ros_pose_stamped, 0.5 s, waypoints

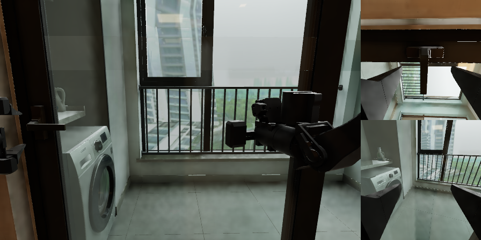R 423 -186 231, 96 26 -3, 26 -96 0, 86. L 426 435 223, 100 0 -4, 4 0 100, 84. Camera -139 6 365, 98 -2 -20, -2 -100 0
right_pose: {position: {x: 0.4230, y: -0.1859, z: 0.2313}, orientation: {x: -0.710, y: -0.096, z: -0.692, w: 0.092}}
right_gripper: {position: 0.0860}
left_pose: {position: {x: 0.4262, y: 0.4354, z: 0.2233}, orientation: {x: 0.510, y: 0.510, z: 0.491, w: 0.488}}
left_gripper: {position: 0.0845}

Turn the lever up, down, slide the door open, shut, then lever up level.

right_pose: {position: {x: 0.4230, y: -0.1859, z: 0.2315}, orientation: {x: -0.710, y: -0.096, z: -0.692, w: 0.092}}
left_pose: {position: {x: 0.4166, y: 0.4329, z: 0.2238}, orientation: {x: 0.511, y: 0.510, z: 0.490, w: 0.488}}
left_gripper: {position: 0.0860}
